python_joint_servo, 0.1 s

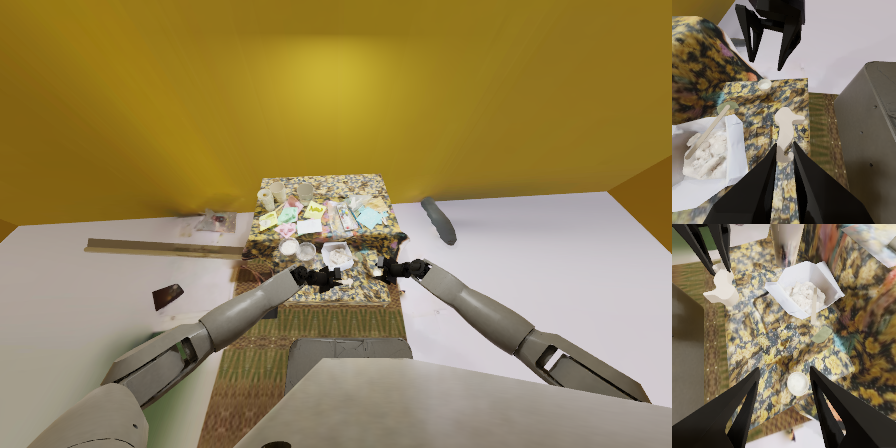R joints -9 -42 48 83 -8 -7 36, 450 -130 110, 21 67 -72, 96 -26 4, 59. L joints 15 41 -60 -85 12 2 37, 398 42 121, 6 -78 -63, -100 -7 0, 19. Torso joints -606. Base. Camera 161 59 969, 54 0 -84, 0 -100 0
right.servo_j([-0.161, -0.729, 0.835, 1.454, -0.144, -0.130, 0.623])
right.gripper.move(0.059)
left.servo_j([0.254, 0.710, -1.041, -1.486, 0.208, 0.031, 0.639])
left.gripper.move(0.019)
torso.move(-0.606)
base.move(0.000, 0.000, 0.000)

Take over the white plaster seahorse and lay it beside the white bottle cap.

right.servo_j([-0.124, -0.725, 0.835, 1.511, -0.160, -0.140, 0.600])
left.gripper.move(0.013)
base.move(0.000, 0.000, -0.001)
